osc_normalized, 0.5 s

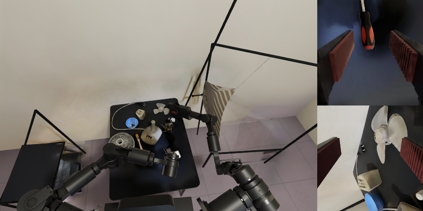R 740 -188 129, 68 52 -52, -44 -29 -85, 73. L 334 -142 95, 34 -6 -94, 28 -95 16, 46. Camera -98 -31 1234, 62 -4 -79, -7 -100 0

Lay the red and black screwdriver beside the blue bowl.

[-0.074, -0.059, 0.282, 0.000, 0.000, 0.000, -0.73, 0.000, 0.000, 0.000, 0.000, 0.000, 0.000, -0.05]
